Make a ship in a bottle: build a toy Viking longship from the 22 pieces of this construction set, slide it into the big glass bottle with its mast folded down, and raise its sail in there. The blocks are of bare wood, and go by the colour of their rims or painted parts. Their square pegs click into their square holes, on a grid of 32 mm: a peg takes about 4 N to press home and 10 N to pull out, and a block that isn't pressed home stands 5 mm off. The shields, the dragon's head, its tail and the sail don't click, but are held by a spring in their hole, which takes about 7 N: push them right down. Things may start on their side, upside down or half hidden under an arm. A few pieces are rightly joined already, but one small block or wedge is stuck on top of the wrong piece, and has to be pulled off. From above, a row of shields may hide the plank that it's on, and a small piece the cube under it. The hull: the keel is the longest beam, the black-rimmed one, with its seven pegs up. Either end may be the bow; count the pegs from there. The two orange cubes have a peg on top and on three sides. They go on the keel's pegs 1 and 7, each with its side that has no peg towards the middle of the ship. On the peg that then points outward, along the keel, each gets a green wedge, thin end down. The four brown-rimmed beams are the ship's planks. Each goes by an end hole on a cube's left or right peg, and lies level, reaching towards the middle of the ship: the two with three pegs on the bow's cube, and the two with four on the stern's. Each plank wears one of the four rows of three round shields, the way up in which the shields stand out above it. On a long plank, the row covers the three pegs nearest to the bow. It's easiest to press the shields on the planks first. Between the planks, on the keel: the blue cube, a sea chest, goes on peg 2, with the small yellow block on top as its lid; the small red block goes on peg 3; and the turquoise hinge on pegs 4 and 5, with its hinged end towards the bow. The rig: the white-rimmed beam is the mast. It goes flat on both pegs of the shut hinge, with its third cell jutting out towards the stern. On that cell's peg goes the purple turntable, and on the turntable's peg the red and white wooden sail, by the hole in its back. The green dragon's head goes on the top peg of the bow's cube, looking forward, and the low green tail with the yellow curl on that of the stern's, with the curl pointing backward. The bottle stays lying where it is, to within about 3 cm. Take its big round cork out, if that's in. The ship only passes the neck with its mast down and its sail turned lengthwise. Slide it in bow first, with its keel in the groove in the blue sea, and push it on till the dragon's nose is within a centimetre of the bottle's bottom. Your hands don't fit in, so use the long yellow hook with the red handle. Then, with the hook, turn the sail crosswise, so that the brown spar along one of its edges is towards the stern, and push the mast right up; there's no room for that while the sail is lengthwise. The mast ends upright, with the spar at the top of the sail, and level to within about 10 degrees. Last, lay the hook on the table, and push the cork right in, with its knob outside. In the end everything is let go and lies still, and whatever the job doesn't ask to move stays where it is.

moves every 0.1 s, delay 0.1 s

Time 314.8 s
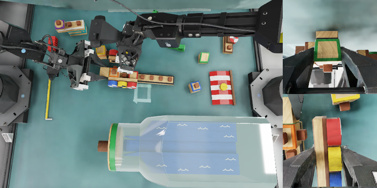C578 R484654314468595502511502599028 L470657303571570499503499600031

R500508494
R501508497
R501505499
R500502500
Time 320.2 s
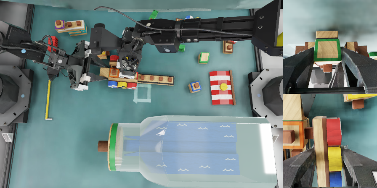C578 R484657311470595500507502600028 L470657303571570498503499600031

R499503491
R500503492
R500503492
R500503493
R500502494
R500502494
R500502495
R500502495
R500503495
R500501501
R499499506500500500490
R500499505
R499498506 L500501502
R500501503500503503490 L500500502
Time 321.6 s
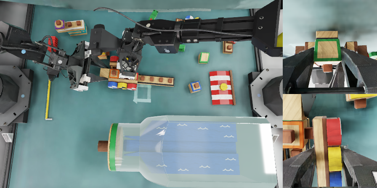C578 R484657310471596500506502600028 L470657302571570498504499600031

R502502502498506506490 L500500502
R502501502499505505490
R502499503499504502490
R502498504
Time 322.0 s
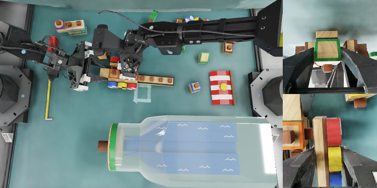C578 R484658310466594501510503599028 L470657302571570498503499600031

R502497504
R502498504
R502498503
R501497503
R502498503
R501498504
R501499503
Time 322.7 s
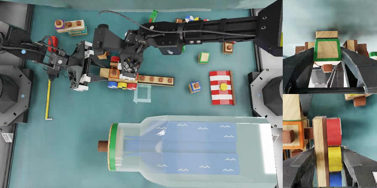C578 R485658310466594500511503599028 L470657302571570498503499600030

R501498504
R500498503
R500499506
R501499509
R500499508
R501499508
R502498506
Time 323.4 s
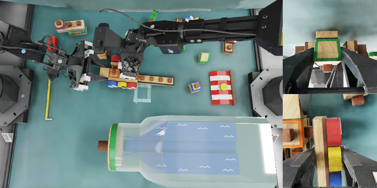C578 R485658311467594500512504599028 L470657303571570499503499600030

R503498505
R502498505
R501498506
R501499506
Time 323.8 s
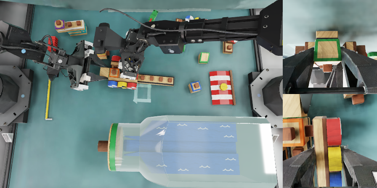C578 R485658310466594500512504599028 L470657303571570499502499600030

R501499506
R501499506
R501498506
R501499505
R501499505
R501499505
R500499504
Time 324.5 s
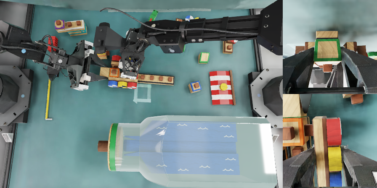C578 R486657311466594500511504599028 L470657303571570499502499600031

R501501503
R501503502
R500502501
R500502501
R501503501
R501503501
R500502501
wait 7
R497502501501498499490
R494505502502497498490
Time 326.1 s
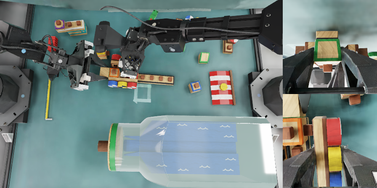C578 R485657311466594501511504599028 L470657303571570499502499600031

R494502503
R497501502
R498500499
hold
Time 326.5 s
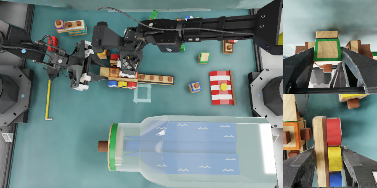C578 R484658312467594501510502599028 L470657303571570499502499600031

hold
hold
hold
hold
hold
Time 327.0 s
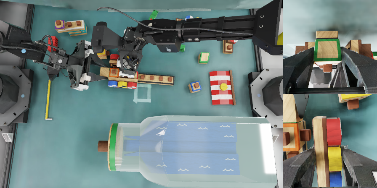C578 R484658312467595501510502600028 L470657303571570499502499600031

hold
R500499498
R500499496
R499499495
R499499494
R500500494
R500499495
R500499495
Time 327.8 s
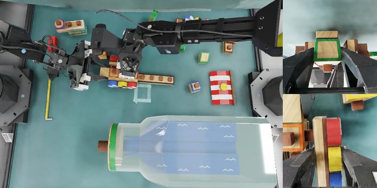C578 R484658311468595502508501600028 L470657303571570499502499600031

R500500494
R500500493
R500499493
R500500492
